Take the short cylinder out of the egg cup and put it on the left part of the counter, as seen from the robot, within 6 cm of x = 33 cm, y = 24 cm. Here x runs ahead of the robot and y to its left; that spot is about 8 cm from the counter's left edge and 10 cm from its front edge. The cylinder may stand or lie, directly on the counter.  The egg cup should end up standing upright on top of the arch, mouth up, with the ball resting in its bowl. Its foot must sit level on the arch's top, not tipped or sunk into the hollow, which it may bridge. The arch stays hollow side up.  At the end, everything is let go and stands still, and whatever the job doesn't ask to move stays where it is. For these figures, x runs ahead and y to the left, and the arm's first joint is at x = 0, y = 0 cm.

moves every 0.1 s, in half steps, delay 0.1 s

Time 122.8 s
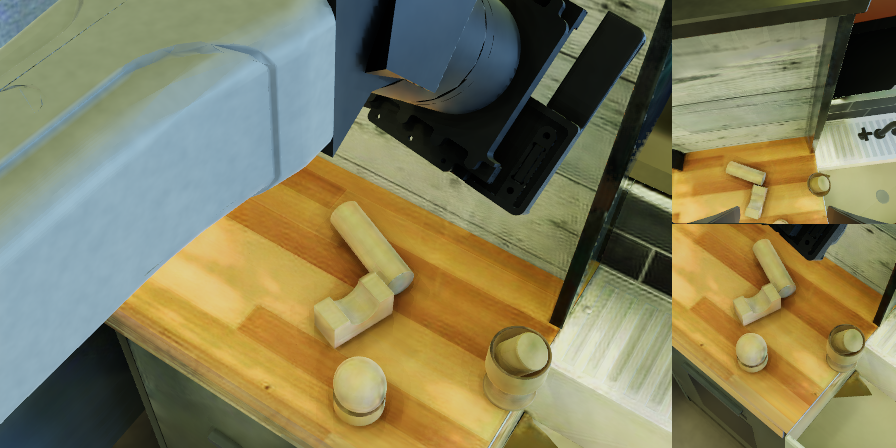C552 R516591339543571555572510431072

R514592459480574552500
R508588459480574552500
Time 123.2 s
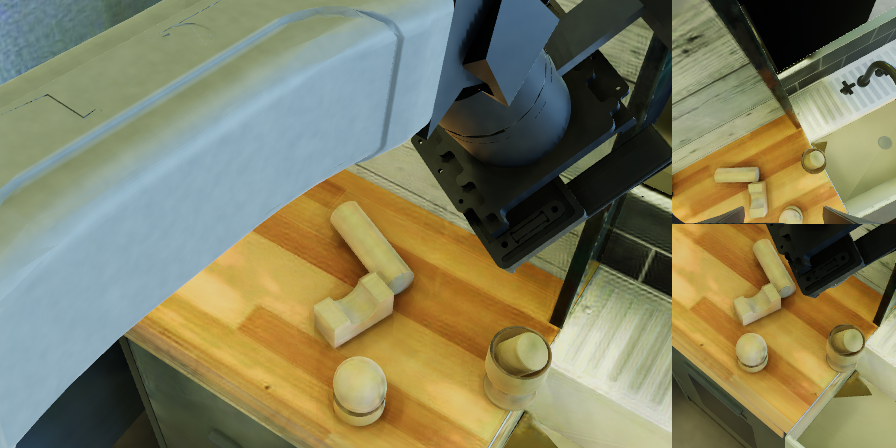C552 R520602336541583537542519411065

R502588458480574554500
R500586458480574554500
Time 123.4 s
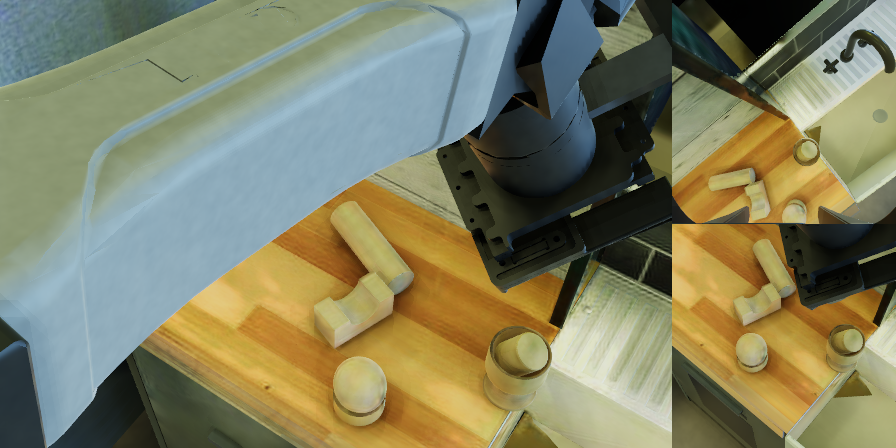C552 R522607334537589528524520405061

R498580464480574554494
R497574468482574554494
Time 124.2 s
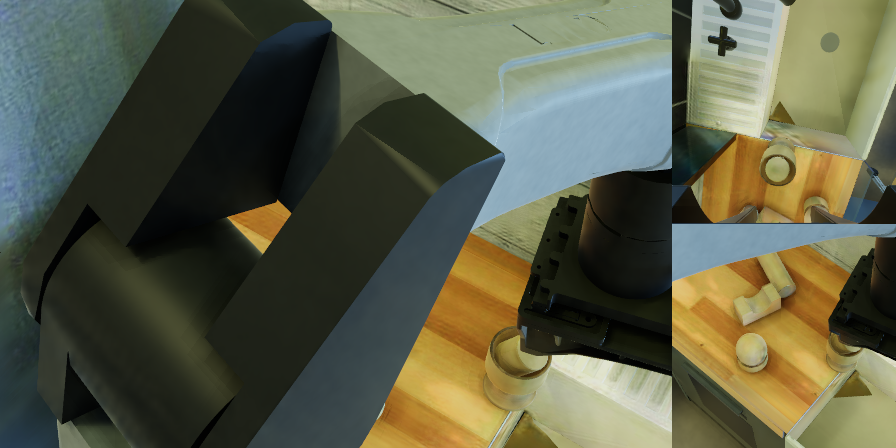C552 R531626332509600503457506410048

R498528518494512519500
R486518502494508517500
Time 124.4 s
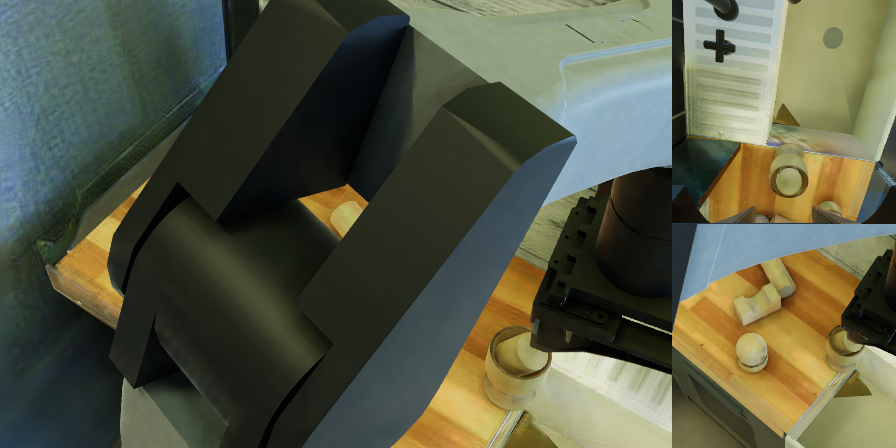C552 R534629335507600502453505412048

R473518489492506517500
R471518487492506517500
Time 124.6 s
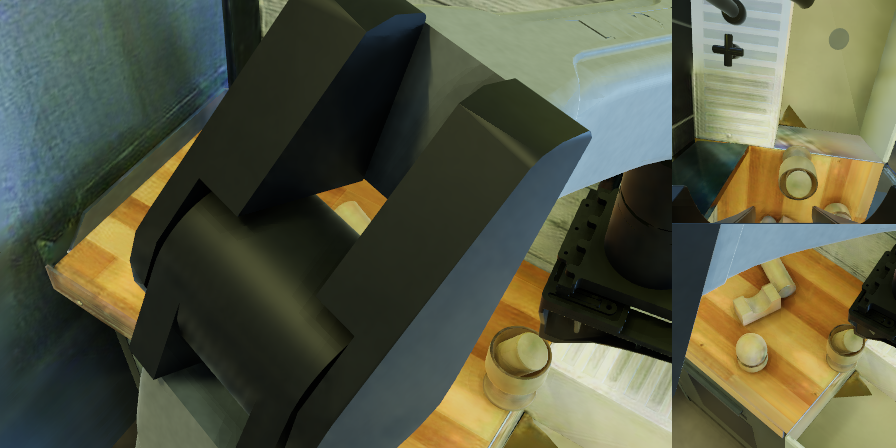C552 R535628336507600503452506412048

R473520489492504517500
R473518487492504517500
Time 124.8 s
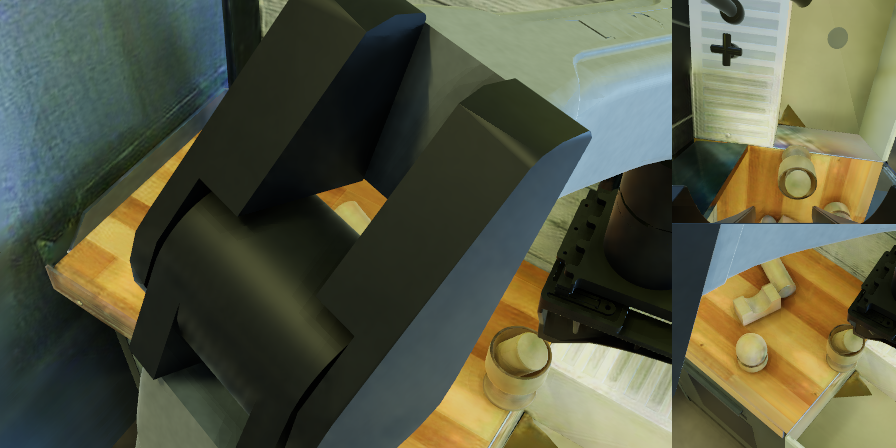C552 R535628336506600502452505413048

R477518489492504515500
R485514492495502512500
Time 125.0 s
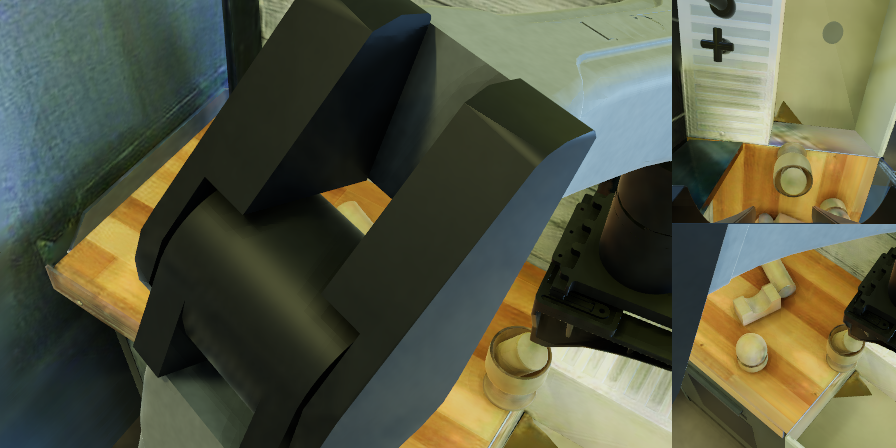C552 R533629335503600501451502413048

R492506497
hold
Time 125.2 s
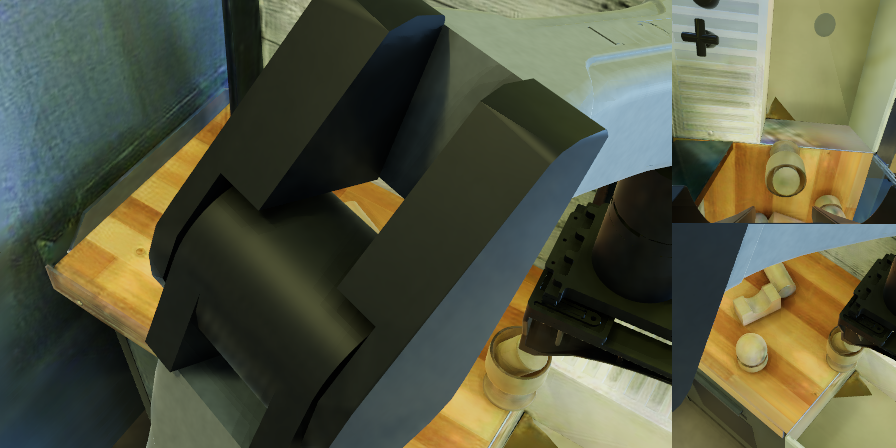C552 R532631335499600499450499413048

hold
R504498502
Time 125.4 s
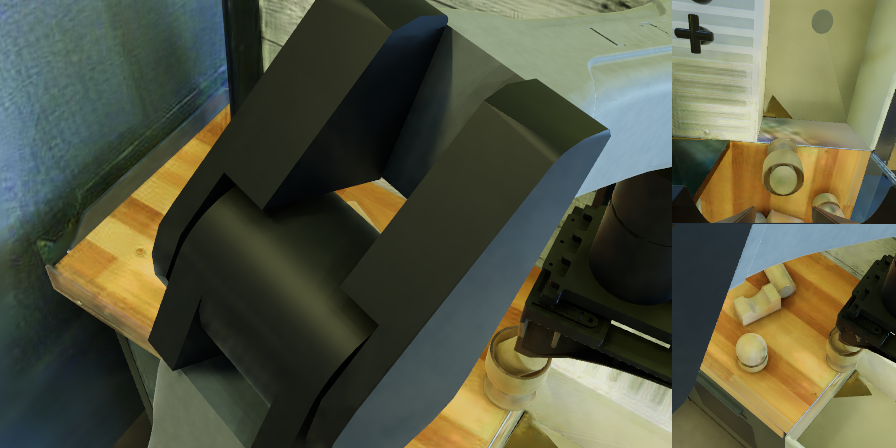C552 R531631334498600499450498413048

hold
hold
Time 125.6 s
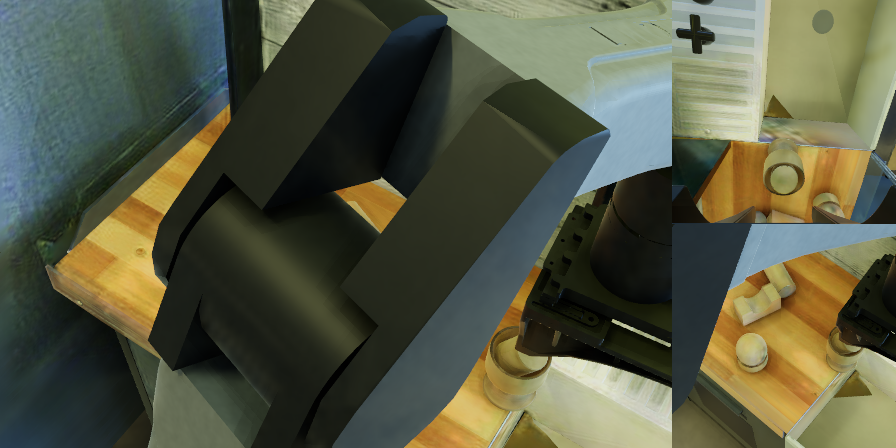C552 R531631335498600499450498413048

hold
R502516500
R502528500
R502536498
R502544498
R500540496
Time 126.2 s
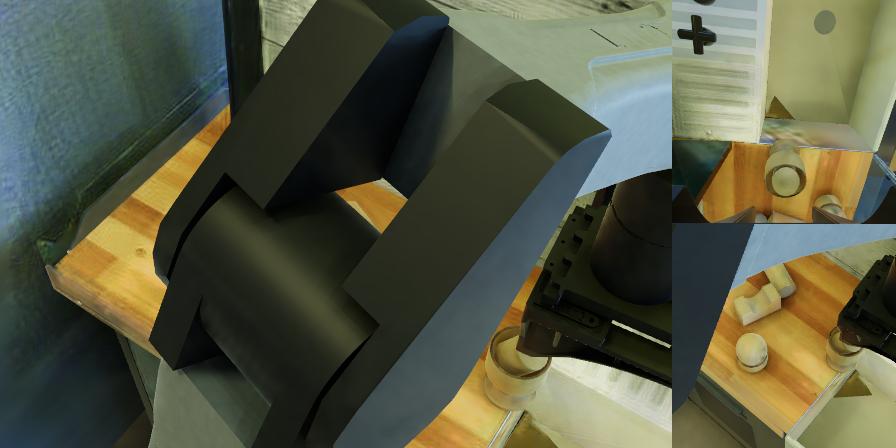C552 R532632335499600499450499413048

R502538498
R502534498
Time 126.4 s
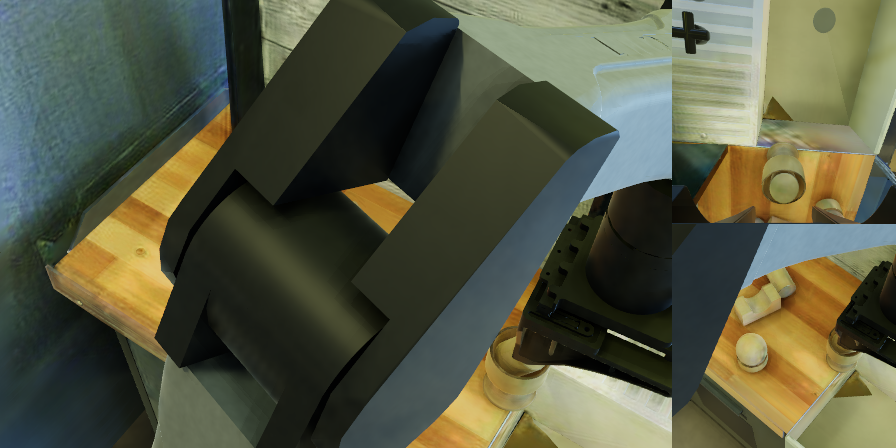C552 R531634335498600499450498413048

R502536498
R500538498
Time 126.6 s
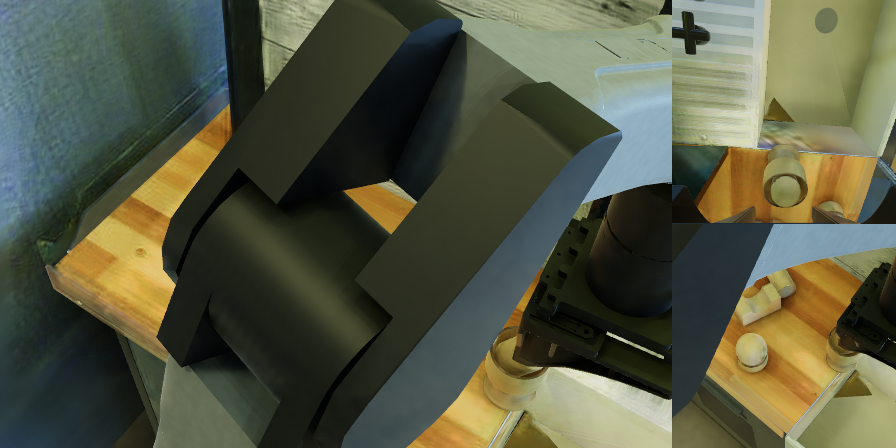C552 R532635335499600499450498413048

R500540498
R502534498
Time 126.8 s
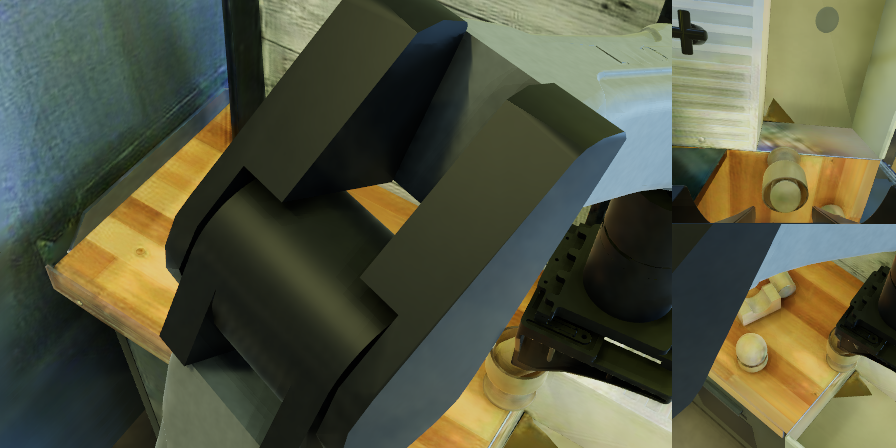C552 R532636335498600499450498413048

R502526498
R500520498
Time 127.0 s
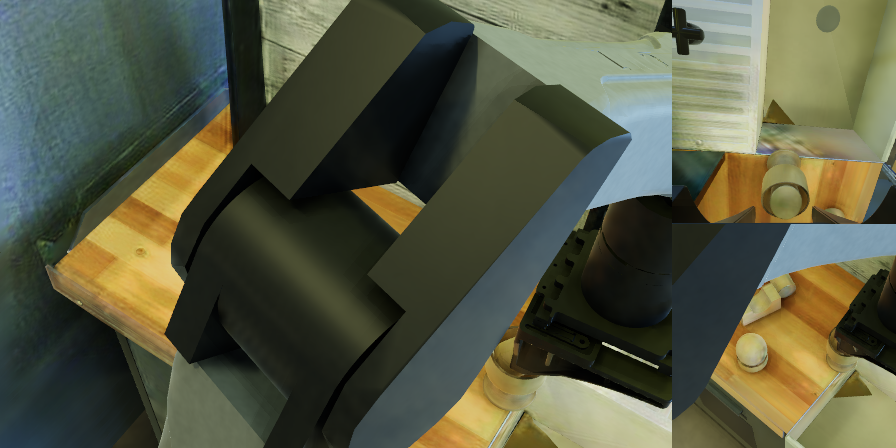C552 R532638335498600499450498413048

R500518496
R498518496
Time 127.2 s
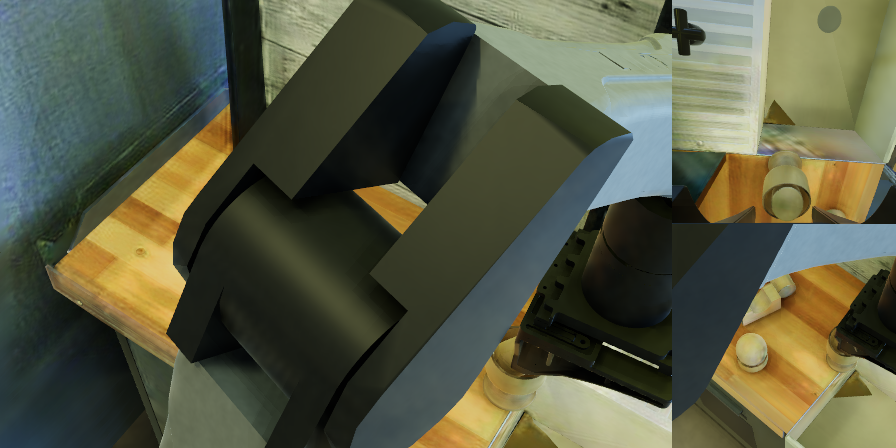C552 R532638335499600499450498413048

R498518496
R498514496
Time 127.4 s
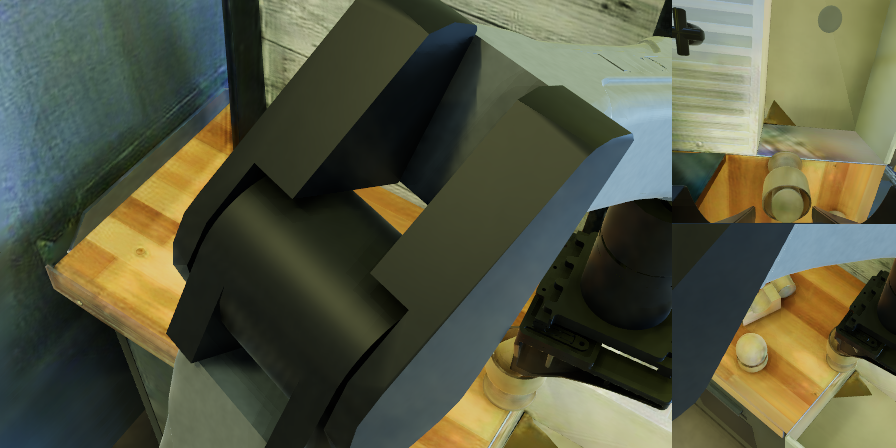C552 R532639335499600499450498413048

R502508498
R504504500
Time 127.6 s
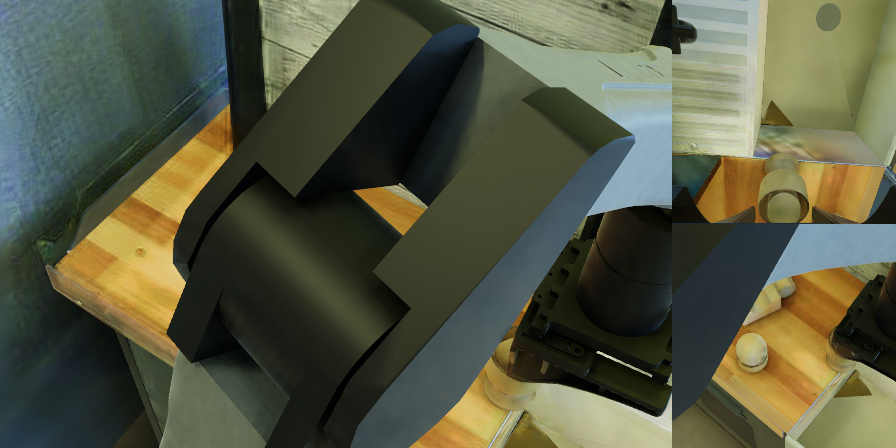C552 R531640334498600499450498413048

hold
hold
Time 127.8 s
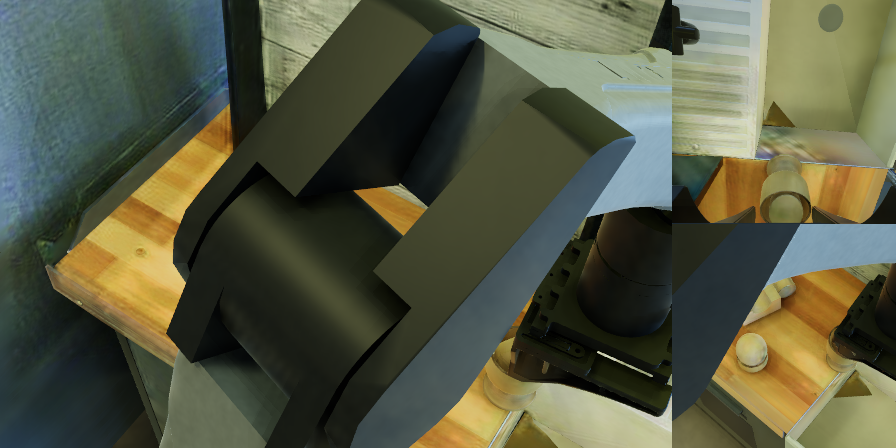C552 R532640335499600499450499413048

hold
R498500496
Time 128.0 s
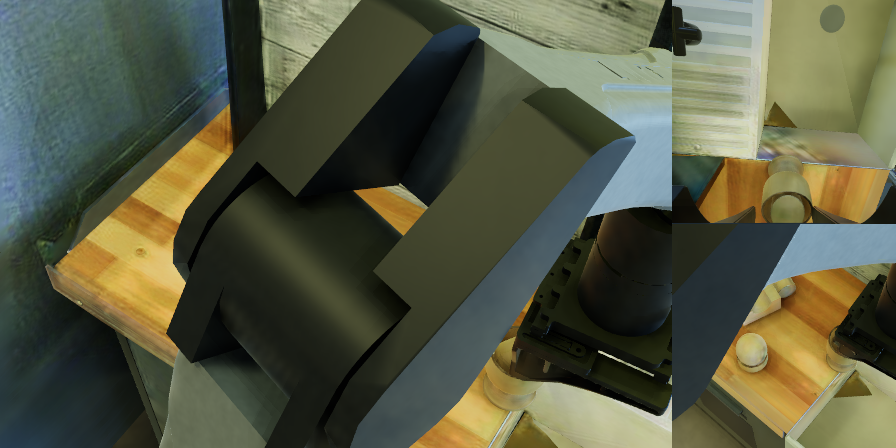C552 R532640335499600500450499413048

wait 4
R498500498500500502471
R498500498500500502471
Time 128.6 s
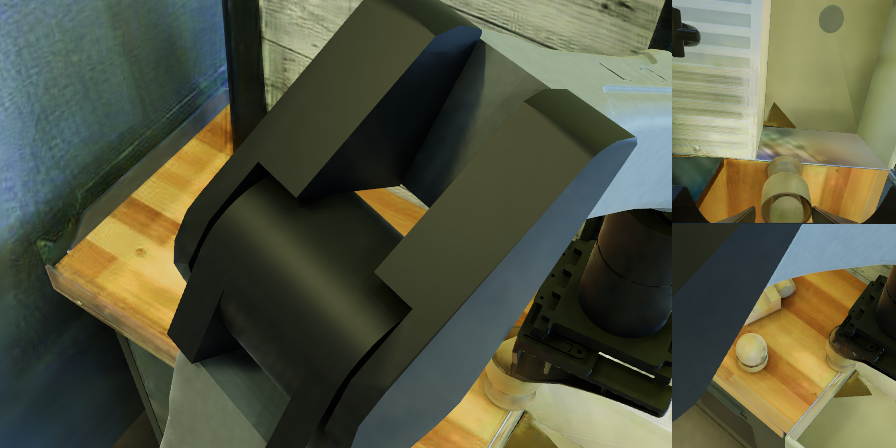C552 R532640335499600500450499413042

R498500498500500502483
R496500500500500502494
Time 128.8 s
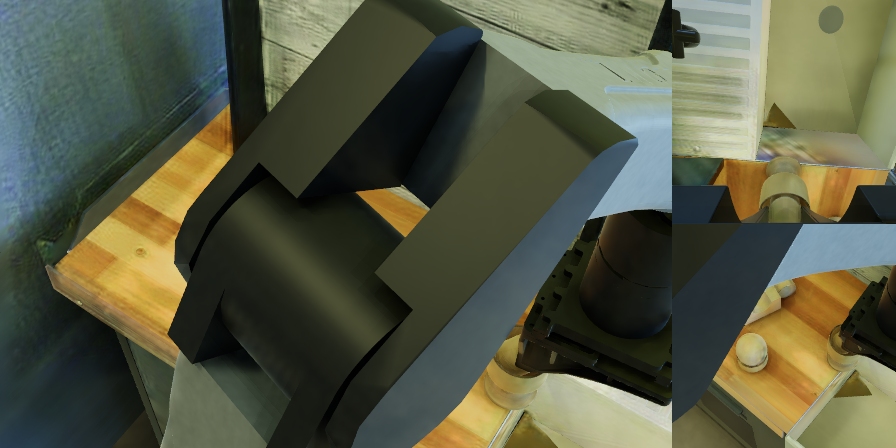C552 R532640335499600500450499414026

R496500500498500502494
R496500500498500502494
R498484502500500502504
R500468504
R500444504
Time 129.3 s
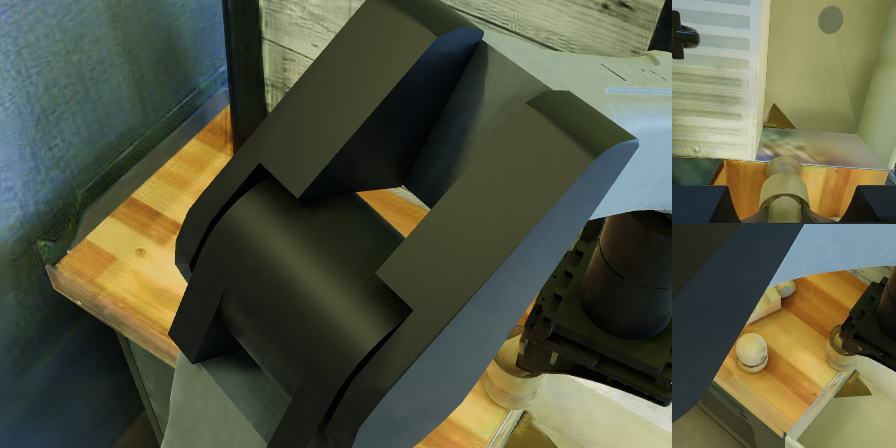C552 R532640334499600499450499414026

R504422504
R502418504
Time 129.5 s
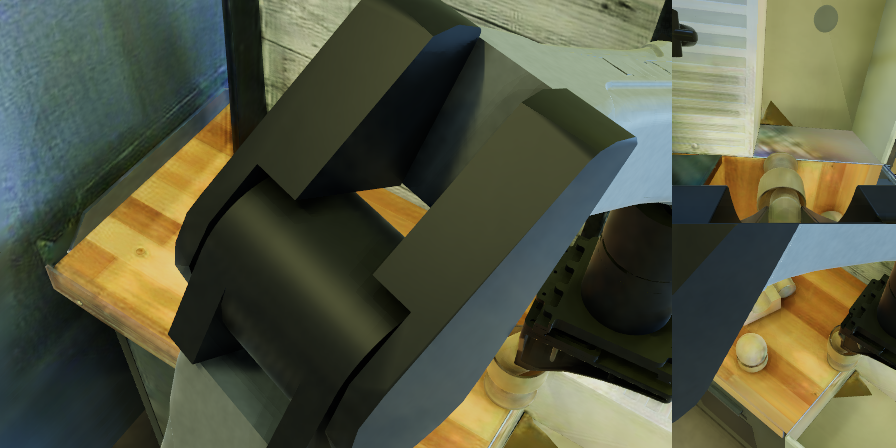C552 R532637334498600498450498414026

R498418500
R471434469
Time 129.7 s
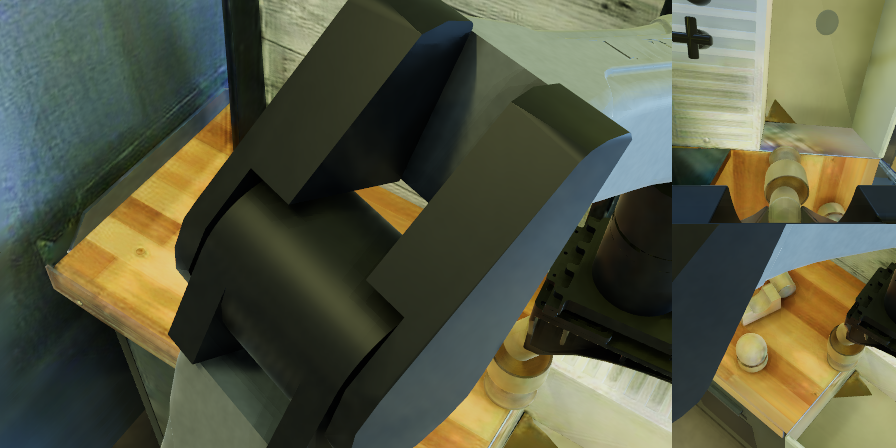C552 R533634335498600499450498414026

R444446440
R406454454501482486500
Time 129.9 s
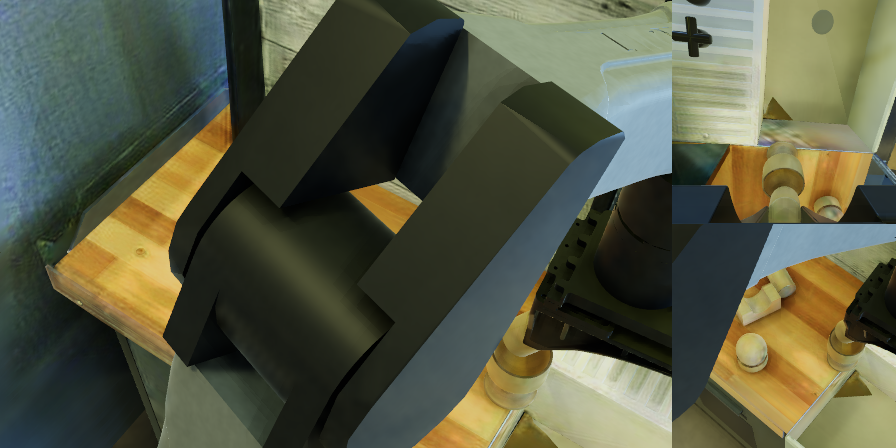C552 R530632333497600498450496414026

R390462492503466472500
R390468549506454462500
